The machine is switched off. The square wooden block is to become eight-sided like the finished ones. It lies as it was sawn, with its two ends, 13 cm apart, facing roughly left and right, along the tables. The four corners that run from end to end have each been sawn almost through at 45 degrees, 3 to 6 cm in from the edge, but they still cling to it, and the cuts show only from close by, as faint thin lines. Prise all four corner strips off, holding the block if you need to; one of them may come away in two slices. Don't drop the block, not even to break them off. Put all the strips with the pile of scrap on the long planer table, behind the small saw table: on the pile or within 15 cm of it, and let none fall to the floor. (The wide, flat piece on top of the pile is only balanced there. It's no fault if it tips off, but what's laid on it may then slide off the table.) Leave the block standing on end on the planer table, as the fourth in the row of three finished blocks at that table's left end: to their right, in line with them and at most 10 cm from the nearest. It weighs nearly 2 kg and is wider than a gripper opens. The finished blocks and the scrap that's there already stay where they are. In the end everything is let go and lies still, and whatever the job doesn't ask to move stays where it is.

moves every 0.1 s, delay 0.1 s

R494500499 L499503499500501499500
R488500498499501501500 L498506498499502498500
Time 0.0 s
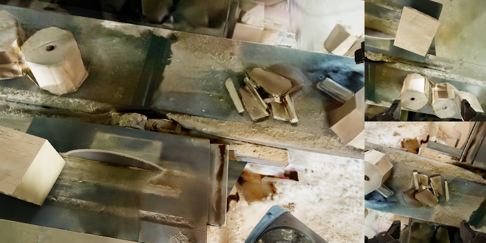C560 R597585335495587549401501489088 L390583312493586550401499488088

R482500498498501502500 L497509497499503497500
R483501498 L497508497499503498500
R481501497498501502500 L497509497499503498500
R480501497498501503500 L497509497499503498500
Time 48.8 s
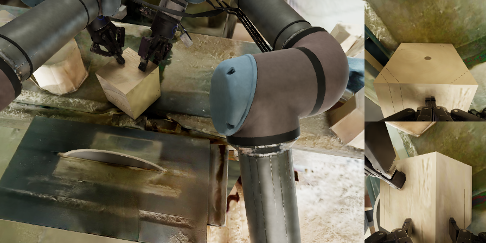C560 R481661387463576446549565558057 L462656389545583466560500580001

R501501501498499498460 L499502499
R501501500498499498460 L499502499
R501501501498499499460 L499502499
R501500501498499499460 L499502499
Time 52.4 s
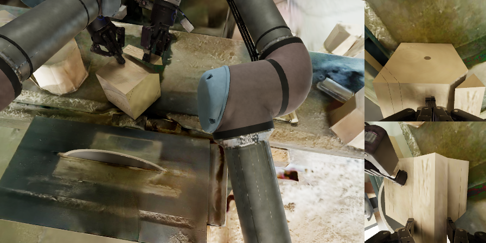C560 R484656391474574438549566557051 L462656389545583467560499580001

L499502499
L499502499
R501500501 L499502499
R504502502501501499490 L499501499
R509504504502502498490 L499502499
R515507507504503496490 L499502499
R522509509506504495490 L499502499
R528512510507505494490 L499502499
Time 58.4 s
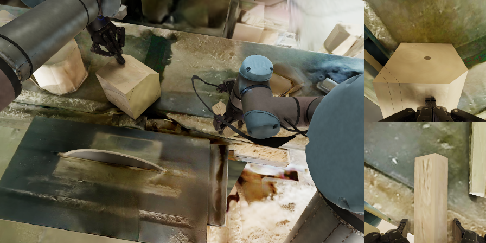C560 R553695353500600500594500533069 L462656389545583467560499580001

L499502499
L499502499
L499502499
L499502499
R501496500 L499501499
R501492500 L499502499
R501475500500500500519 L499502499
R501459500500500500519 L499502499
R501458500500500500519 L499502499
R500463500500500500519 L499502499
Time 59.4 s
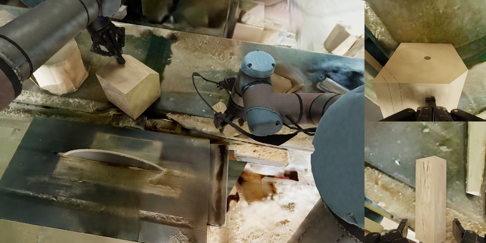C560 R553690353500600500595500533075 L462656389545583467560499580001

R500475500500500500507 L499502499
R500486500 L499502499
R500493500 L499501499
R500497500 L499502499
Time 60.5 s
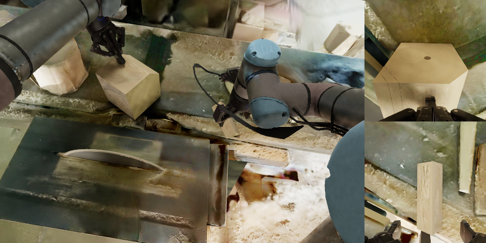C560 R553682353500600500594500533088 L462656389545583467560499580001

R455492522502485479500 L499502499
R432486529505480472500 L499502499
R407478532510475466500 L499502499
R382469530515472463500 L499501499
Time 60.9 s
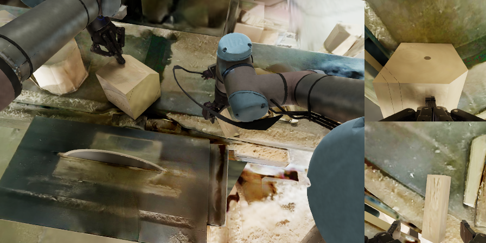C560 R544680358515599503589485543088 L462656389545583467560499580001

R402474522513477471500 L499502499
R385468514517476471500 L499501499
R372463504521475473500 L499502499
R396470500517480479500 L499502499
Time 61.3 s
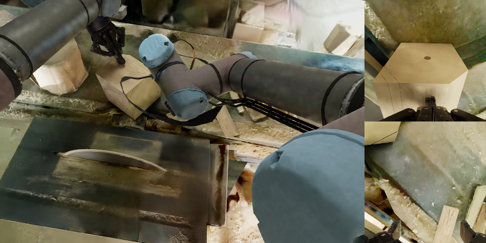C560 R518673364539590520571457556088 L462656389545583467560499580001

R384465490520479480500 L499502499
R384464481521479482500 L499502499
R387465475521480484500 L499502499
R406470475517483488500 L499502499
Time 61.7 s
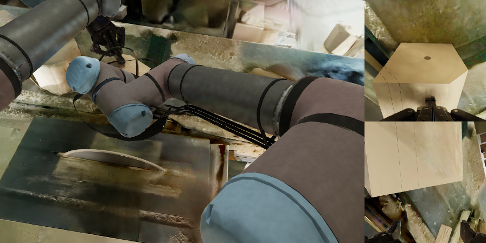C560 R491665363548577541551437558088 L462656389545583467560499580001

R434480481512489492500 L499501499
R460488487507493496500 L499501499
R479495493504497498500 L499502499
R490499496 L499502499
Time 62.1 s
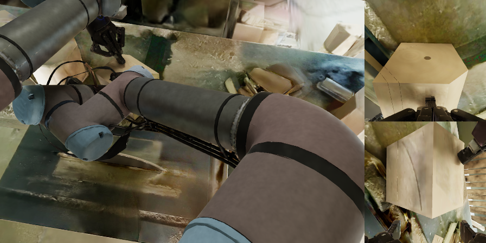C560 R473659358549568555539426555088 L462656389545583467560499580001

R496501498 L499502499
R498501499 L499502499
L499502499
L499501499
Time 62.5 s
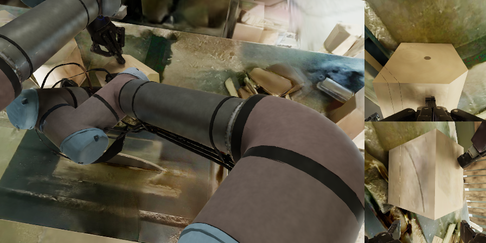C560 R471658357549567557538426555088 L462656389545583467560499580001

L499502499
L499502499
L499502499
L499502499
R498501505 L499500499
R494501510 L499499499
R491502515 L499499499
R489502518
R487503519
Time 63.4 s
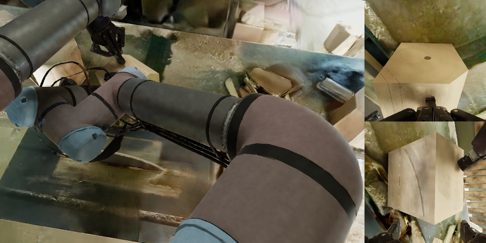C560 R470659359549566557538425555088 L462656389545583466560500580001

R487503519
R486503520
R486503520500501501500
R491504517
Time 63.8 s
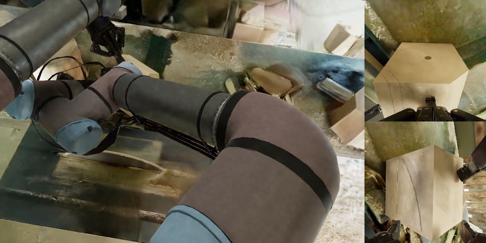C560 R466659364549567557538425555088 L462656389545583466560500580001

R496506514
R501508512
R504509510
R505509509
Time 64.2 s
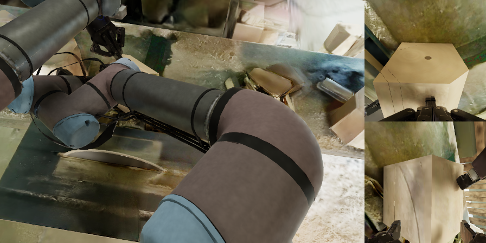C560 R465661367549567556539426554088 L462656389545583466560500580001

R506509508
R506509507
R506508506
R505507505
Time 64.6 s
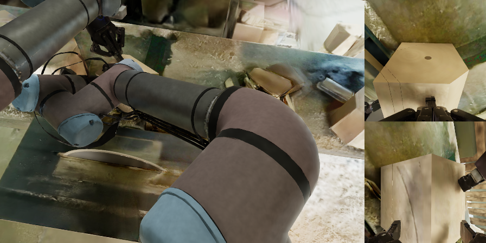C560 R466662369549567556539426554088 L462656389545583466560500580001

R504505504
R503504503500500500494
R502503502500500500494
R501502501500500500488
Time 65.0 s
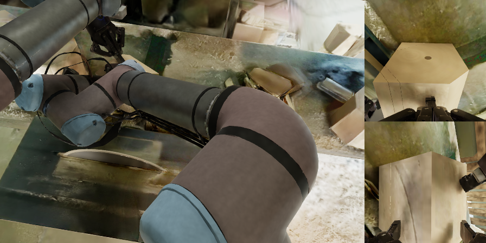C560 R467664370549567556539426554088 L462656389545583466560500580001

R500501500500500500488
R500501500500500500486
R500500499500500500488
R500500499500500500460
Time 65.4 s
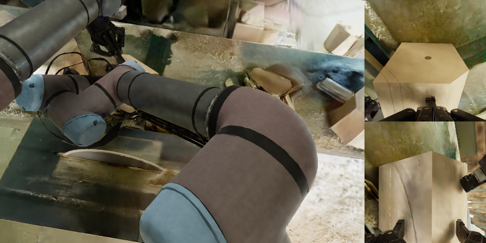C560 R467664371549567556540426554077 L462656389545583466560500580001

R500499499500500500460 L499500500
R499498499500500499460
R499498499500500499460
R498498498499501499460
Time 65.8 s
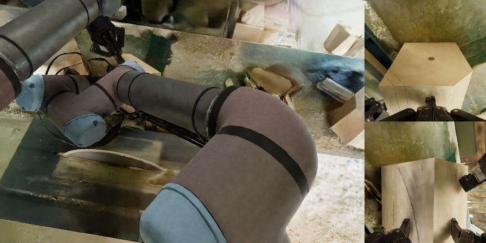C560 R467664371549567556539426554062 L462656389544583466560500580001

R498498497499501499460
R497497497499502499460
R497496496499502499460
R496496495499502498460
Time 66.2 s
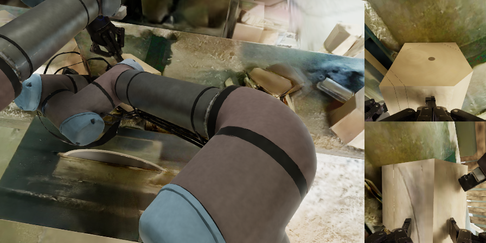C560 R467663370550567556539426554058 L462656389544583466560500580001

R496495495499502498460
R495495495499502498460
R495495494499503498460
R494494494499503498460
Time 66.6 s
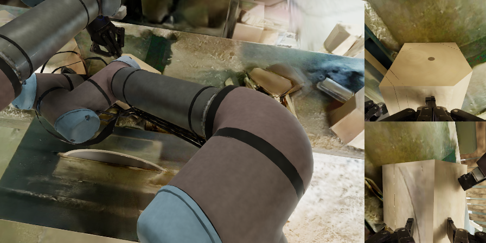C560 R467662369552566554539425554052 L462656389544583466560500580001

R494493494499503498460
R494492494499503498460
R493491494498503498490
R494491494498503498490
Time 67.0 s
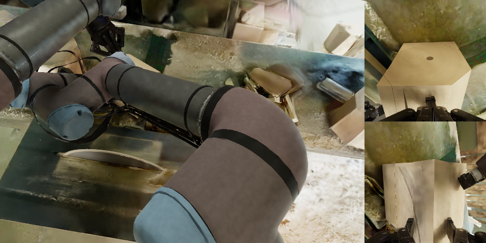C560 R465661368555566552539425554051 L462656389544583466560500580001

R494491493498503498490
R494492492498503498490
R493491492498504498490
R497492491498503498490 L501496500
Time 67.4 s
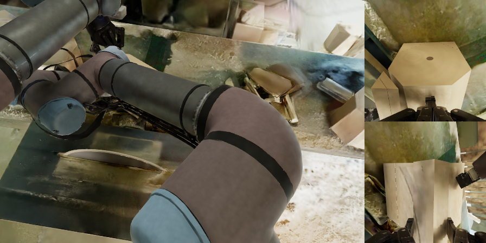C560 R464659366557566549539425554051 L462656389544583466560500580001

R501493490 L500491500
R507493489 L500485500500500500540
R511494487 L499480501500500500540
R514492486 L498476502500500500540
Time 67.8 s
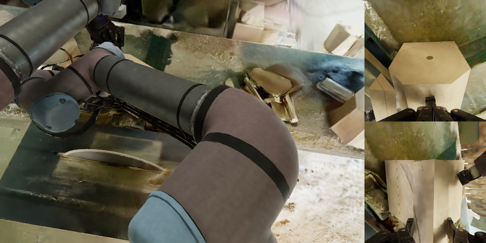C560 R464658364559565547539426554051 L462655389544583466560500580001

R515492485 L497474502500500500540
R515492484 L497474502500500500540
R513493486 L497477502501500500540
R513493486 L497477502501500500540
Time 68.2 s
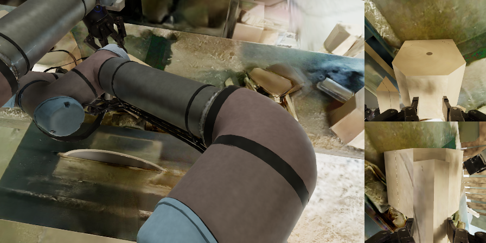C560 R468657361560565547539426554051 L461649390544583466560500580040

R513493486 L497477502501500500540
R514492485 L496476502500500500540
R515492485 L496475502500500500533
R515492485 L496474502500500500519
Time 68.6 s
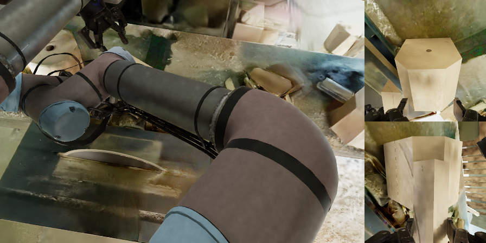C560 R471655358560565547539426554051 L461644390545583466560500580074

R513493487 L497477502500500500509
R513493486 L497477502500500500506
R513493486 L497477502
R514493485 L496476502
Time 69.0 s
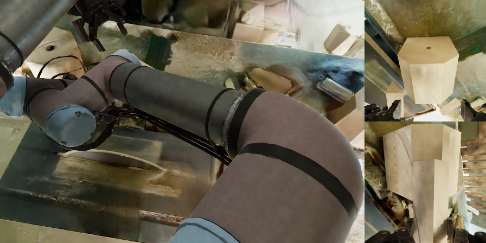C560 R475654355560565547539426554051 L460638391545583466560500580088

R515492485 L496475502
R516492484 L496475502
R513493486 L497479502
R514493486 L497486501
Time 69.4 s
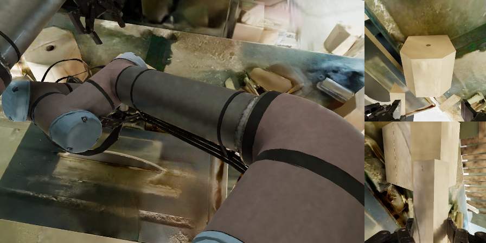C560 R479653351559565547539426554051 L459632391545583466560500580088

R514493486 L498492501
R515493485 L499496500
R515493485
R514493485
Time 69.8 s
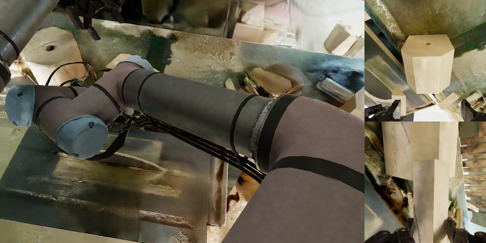C560 R482651348559565547539426554051 L459629391545583466560500580088

R513493487
R512494488
R511494489
R510495490
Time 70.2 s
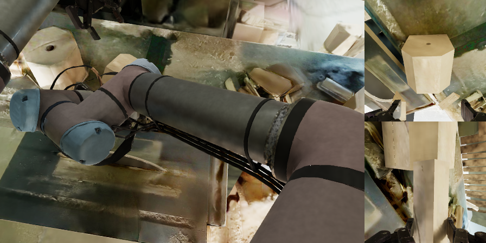C560 R486650345559565547539426554051 L459629391545583466560500580088

R509495490
R508495491
R507495492
R506496493
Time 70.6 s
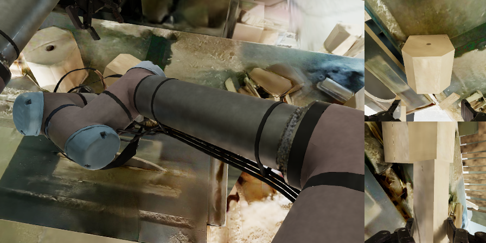C560 R488649343559565547539426554051 L459629391545583466560500580088

R505496494
R505496494
R504496494
R504497495
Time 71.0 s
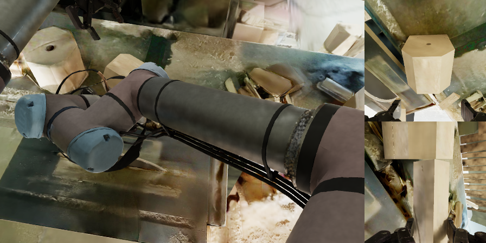C560 R490649341559565547539426554051 L459629391545583466560500580088

R504497495
R503497496
R503497496
R503497496
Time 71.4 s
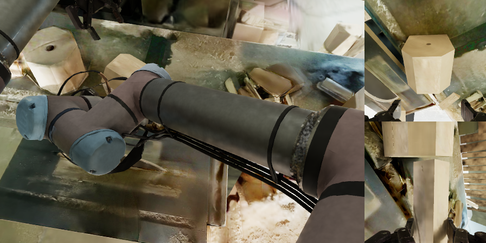C560 R491648340559565547539426554051 L459629391545583466560500580088

R502498497
R502498497
R502498497
R502497497
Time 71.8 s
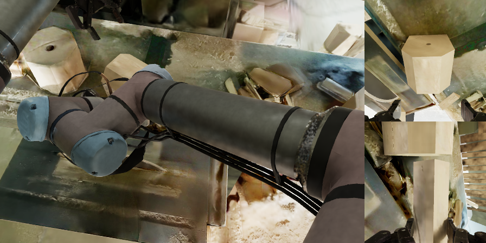C560 R492648340559565547539426554051 L459629391545583466560500580088

R502497497
R502497497
R502497496
R502497496
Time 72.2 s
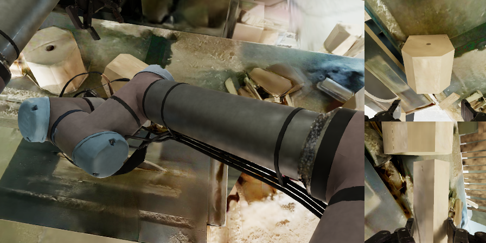C560 R492648339559565547539426554051 L459629391545583466560500580088

R502498497
R501498498
R500498498
hold
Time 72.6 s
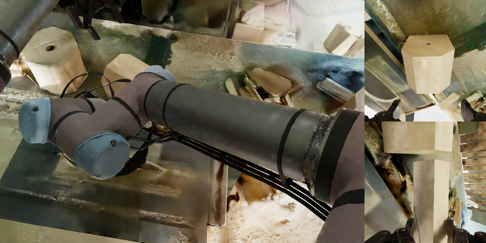C560 R493648338559565547539426554051 L459629391545583466560500580088

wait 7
R504505504499501501490
R513516514496505504490
R526532528490511509490
R542550544484517515490
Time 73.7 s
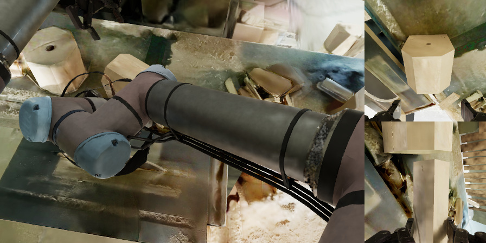C560 R493648339559567546541427555051 L459629391545583466560500580088

R556567559480523522490
R568577571478526529490
R555562558482521524490
R561563564484522529490
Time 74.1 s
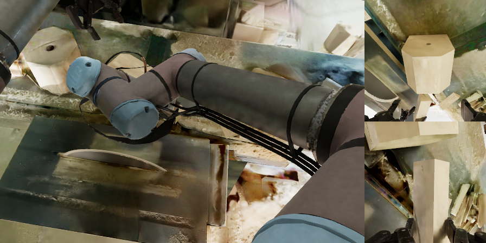C560 R505662352553581525561443556051 L459629391545583466560500580088

R565561569486522532490
R573560577488523537490
R578555580491522539490
R577546577495520537490
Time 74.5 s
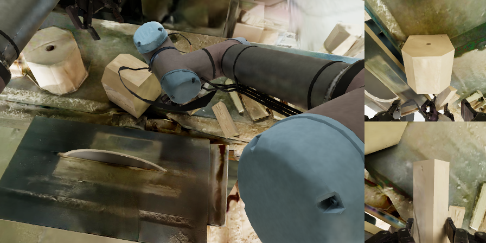C560 R520677368533594505582469548051 L459629391545583466560500580088

R570535567499516532490
R555525551501512524490
R538516534501508516490
R523510519501505509490
